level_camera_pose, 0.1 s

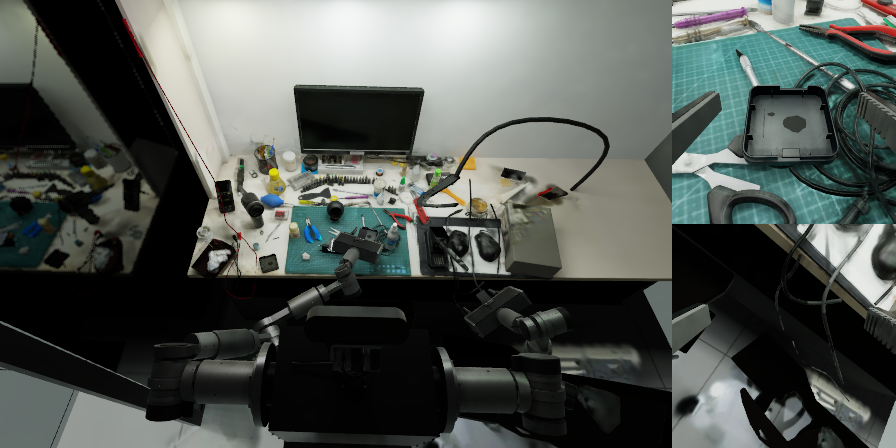R 432 1069 446, 1 82 57, 82 -34 47, 92. L 104 1145 751, 31 53 79, 93 -2 -36, 83. Camera 1200, -1 82 57, 100 1 0
R608767361501582557582466547092 L526786438531553579593498464083

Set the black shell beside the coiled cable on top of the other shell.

R608767362501582557582466547092 L526787438532554578593497464082
